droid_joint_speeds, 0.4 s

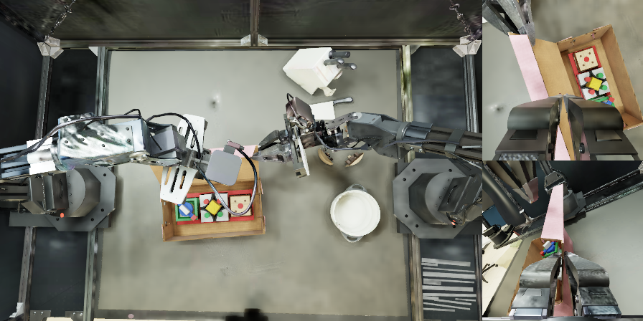R joints -29 6 41 -61 -47 67, 88 -4 174, -21 95 -23, 88 8 -47, 2. L joints 10 -8 10 -8 72 28, 55 92 241, -9 -32 -94, -97 23 2, 0. Camera 4 4 860, 10 3 -99, 2 -100 -3

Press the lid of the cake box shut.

[0.36, -0.27, 0.18, 0.55, 0.41, -1.00, 1.00, -0.26, -0.23, 0.20, 0.09, 0.01, -0.28, 1.00]
